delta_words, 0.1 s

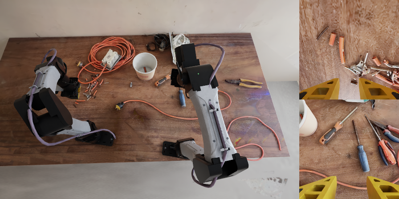R 136 572 305, 8 89 45, 99 -1 -15, 33. L -391 748 312, -2 100 -2, 1 2 100, 21. Camera 826, 0 94 35, 100 0 0

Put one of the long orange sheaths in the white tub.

R right 0 tipaway 0 open 1 L left 4 down 4 near 3 tipaway 1 ccw 1 tipright 2 open 1
